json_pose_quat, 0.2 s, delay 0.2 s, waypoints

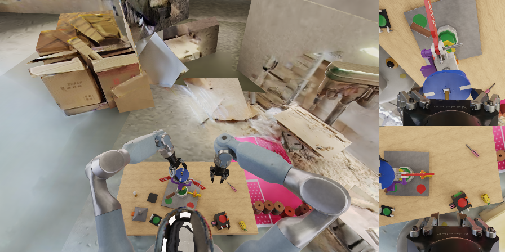R 385 -167 764, -5 0 -100, -21 -98 1, 35. L 498 11 621, -27 -42 -87, 85 -52 -1, 87. Camera -59 1 1676, 68 -3 -74, -1 -100 2
{"right": {"position": [0.385, -0.167, 0.764], "rotation": [0.000, 0.994, -0.107, -0.025], "gripper": 0.035}, "left": {"position": [0.498, 0.011, 0.621], "rotation": [0.121, 0.843, 0.473, -0.227], "gripper": 0.087}}

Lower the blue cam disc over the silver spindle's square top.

{"right": {"position": [0.386, -0.166, 0.764], "rotation": [0.001, 0.994, -0.107, -0.024], "gripper": 0.036}, "left": {"position": [0.498, 0.013, 0.609], "rotation": [0.120, 0.842, 0.474, -0.227], "gripper": 0.069}}
